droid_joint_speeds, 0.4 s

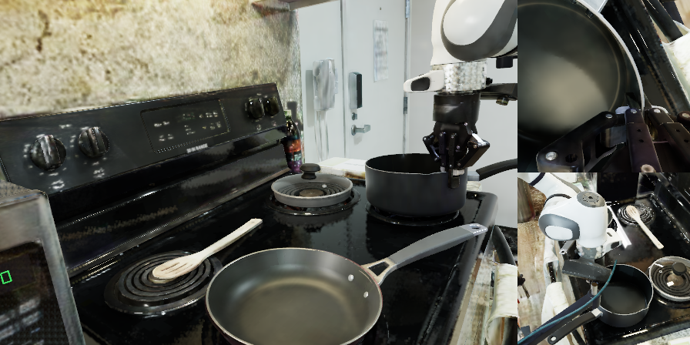R joints -28 -9 6 -144 3 135 -82, 418 -171 140, -1 1 -100, -84 54 1, 5. Camera 301 557 364, 61 -75 -26, -79 -61 -9

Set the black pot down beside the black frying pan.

[0.01, -0.16, -0.01, 0.00, 0.01, -0.09, -0.01, 1.00]
